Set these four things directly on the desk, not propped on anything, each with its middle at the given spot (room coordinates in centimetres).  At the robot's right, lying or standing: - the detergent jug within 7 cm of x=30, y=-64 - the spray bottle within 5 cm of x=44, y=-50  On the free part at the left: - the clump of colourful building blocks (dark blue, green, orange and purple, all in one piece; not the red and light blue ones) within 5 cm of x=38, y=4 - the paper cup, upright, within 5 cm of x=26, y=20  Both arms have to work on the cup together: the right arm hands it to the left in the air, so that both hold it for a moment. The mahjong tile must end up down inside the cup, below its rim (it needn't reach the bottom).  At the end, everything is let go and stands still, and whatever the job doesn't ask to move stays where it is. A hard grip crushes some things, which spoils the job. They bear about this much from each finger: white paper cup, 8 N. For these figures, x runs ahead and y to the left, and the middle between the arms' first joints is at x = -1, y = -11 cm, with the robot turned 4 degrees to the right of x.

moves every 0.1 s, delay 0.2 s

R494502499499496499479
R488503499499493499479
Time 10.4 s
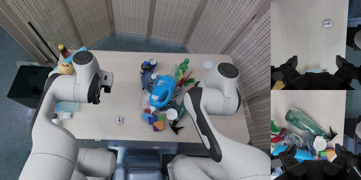C568 R582704320502600500495500400085e575619203 L458704330498600497493497400085e449618214

R479506498498489498482
R474508498498485497492
R470509497498483496500
R470509497498483496500
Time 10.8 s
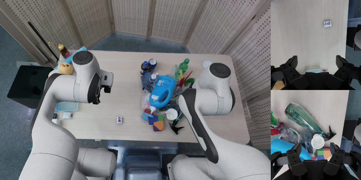C568 R576706320504600498509498400064e576619203 L458704330498600497493497400085e449618214

R471509497498483496500
R471509499498483496500
R470508499499483495500
R470508498499482495500
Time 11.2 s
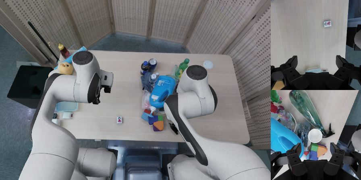C568 R563709318511599497534493406064e578617206 L458704330498600497493497400085e449618214

R470508498500482496500
R470509498500483496500
R470508499500483495500
R469509498500483495500
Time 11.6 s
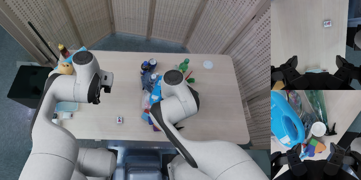C568 R550713318518598500558489419064e579615210 L458704330498600497493497400085e449618214

R469508499500483496500
R470509499501483496500
R472515500501483496500
R474523500502483496500
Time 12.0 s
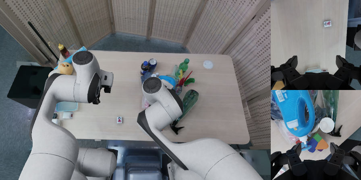C568 R537716317524597506576485437064e578614216 L458704330498600497493497400085e449618214

R485517501501490497500
R496518503501496499500
R502518505500497499500
R501524504500497499500
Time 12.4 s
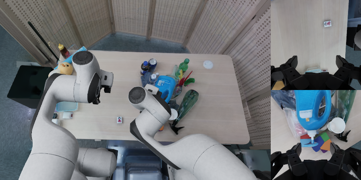C568 R528724317527596512586482452064e575612223 L458704330498600497493497400085e449618214

R499520503500498500500
R499512503501498500500
R500507502
R501507501
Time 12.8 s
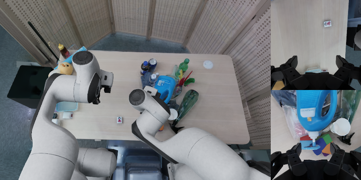C568 R528732318527595513588481456064e572611228 L458704330498600497493497400085e449618214

R501507502
R502508502
R501508502
R501508502
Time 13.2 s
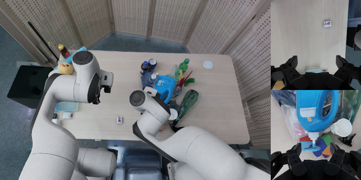C568 R529734318527595513588481456064e572611229 L458704330498600497493497400085e449618214

R502508502
R501506501
R500502501
hold
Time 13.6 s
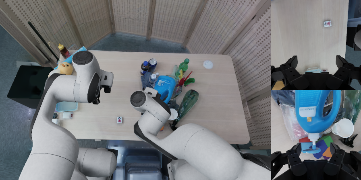C568 R530737319527595513588481456064e571611231 L458704330498600497493497400085e449618214

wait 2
R500508502500499500500
R501516503
R503523504500499501500
R504520504
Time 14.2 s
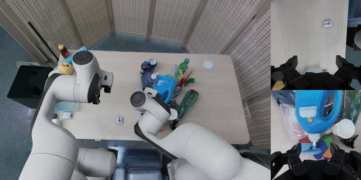C568 R530739319527595513588481457064e570611233 L458704330498600497493497400085e449618214

R503515503
R502511502
R501509501
R502507501
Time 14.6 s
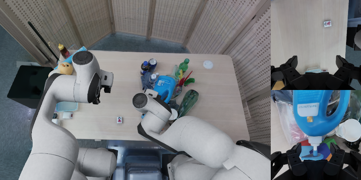C568 R531747320527595514589481458064e568611240 L458704330498600497493497400085e449618214

R501507501
R501508501
R502508501
R502507501
